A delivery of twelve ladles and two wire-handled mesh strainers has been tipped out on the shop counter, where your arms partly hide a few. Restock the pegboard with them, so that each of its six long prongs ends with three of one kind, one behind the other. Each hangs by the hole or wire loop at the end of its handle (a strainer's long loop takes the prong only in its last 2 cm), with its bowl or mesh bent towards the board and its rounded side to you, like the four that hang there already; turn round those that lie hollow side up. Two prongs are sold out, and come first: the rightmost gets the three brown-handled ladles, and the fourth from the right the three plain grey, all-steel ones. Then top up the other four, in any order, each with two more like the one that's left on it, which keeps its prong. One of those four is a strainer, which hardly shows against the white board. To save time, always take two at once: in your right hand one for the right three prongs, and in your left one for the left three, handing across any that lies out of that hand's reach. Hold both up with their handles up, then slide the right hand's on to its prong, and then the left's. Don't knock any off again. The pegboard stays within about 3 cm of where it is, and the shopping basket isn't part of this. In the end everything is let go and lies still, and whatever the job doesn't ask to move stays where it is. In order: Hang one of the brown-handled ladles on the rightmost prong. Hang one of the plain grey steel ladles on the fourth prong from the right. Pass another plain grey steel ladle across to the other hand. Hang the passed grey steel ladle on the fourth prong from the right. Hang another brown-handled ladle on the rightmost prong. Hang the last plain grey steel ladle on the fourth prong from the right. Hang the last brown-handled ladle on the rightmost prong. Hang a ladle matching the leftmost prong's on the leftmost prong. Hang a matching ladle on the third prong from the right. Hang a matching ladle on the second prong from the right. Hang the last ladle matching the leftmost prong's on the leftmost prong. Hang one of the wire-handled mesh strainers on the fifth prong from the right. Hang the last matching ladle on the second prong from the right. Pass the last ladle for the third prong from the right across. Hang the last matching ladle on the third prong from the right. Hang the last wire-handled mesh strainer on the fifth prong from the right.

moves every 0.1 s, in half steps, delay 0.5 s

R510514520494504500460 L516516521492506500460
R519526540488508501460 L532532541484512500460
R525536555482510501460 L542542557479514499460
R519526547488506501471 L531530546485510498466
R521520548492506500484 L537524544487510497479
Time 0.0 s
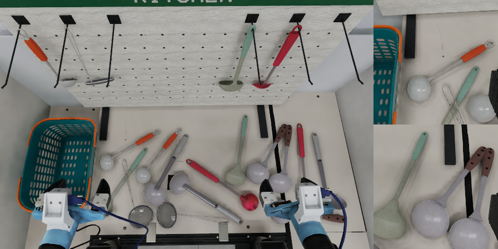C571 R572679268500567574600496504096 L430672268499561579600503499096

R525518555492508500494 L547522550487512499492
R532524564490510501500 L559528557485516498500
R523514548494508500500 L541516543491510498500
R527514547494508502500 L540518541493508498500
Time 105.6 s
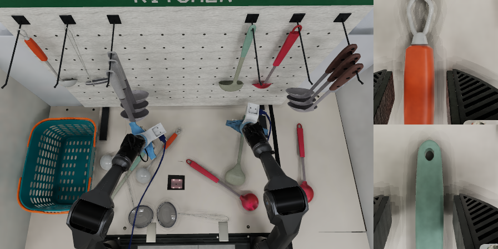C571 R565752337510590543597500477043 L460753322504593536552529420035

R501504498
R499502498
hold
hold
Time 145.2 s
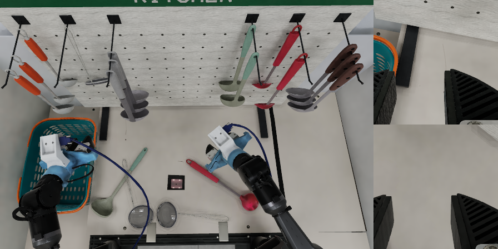C571 R526702303474582550576485563040 L419690302503567574598482513032

R471548483483490490500 L523576477464494497500
R468552482480488489500 L526580474462492498500
R471544483485490490500 L523570477467494499500
R470548481483490490500 L524572475465492499500
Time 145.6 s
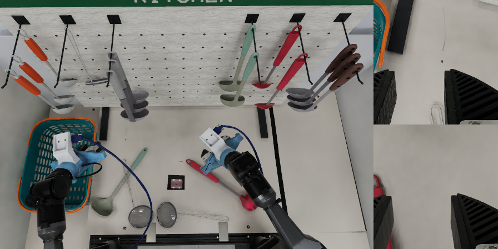C571 R523710300477588541572487568040 L423701299504579561597481517032

R472548481483490490500 L525570477465492501500
R473546483485490490500 L523568477468492503500
R480532487490492492500 L512546482478494502500
R482526488490494494500 L508538485480496503500
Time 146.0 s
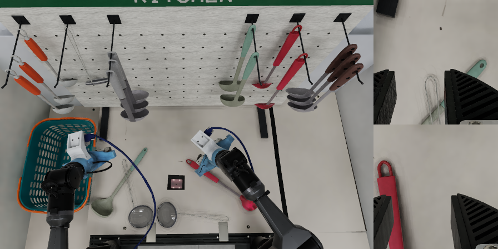C571 R519718297480593531567490573040 L428711296505589546596483523032

R485522490492494494500 L508536485482496503500
R485524490492494494500 L510536485482496503500
R487522489492496494500 L507532488485496504500
R487520491493496496500 L505528488485496504500
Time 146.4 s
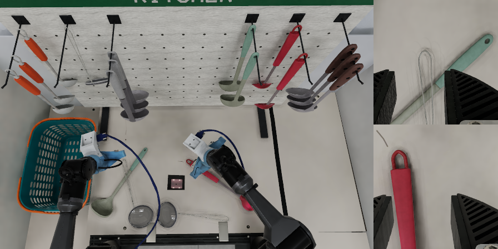C571 R515725295484596522563493577040 L433721294505595531595485528032

R490516492493496498500 L503526487486496504500
R490516492495496497500 L501524489486496504500
R490516492495496495500 L502522491488496503500
R489516490495496495500 L501522489488498503500
